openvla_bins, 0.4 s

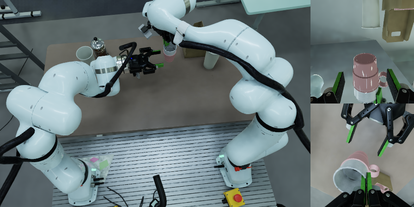R 53 -286 1050, 8 48 87, -57 -69 43, 4. L 30 -225 1111, 99 -16 5, -17 -90 40, 76. Camera 1131, -2 -40 -92

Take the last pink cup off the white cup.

128 128 128 128 128 128 0 146 125 129 128 128 128 216
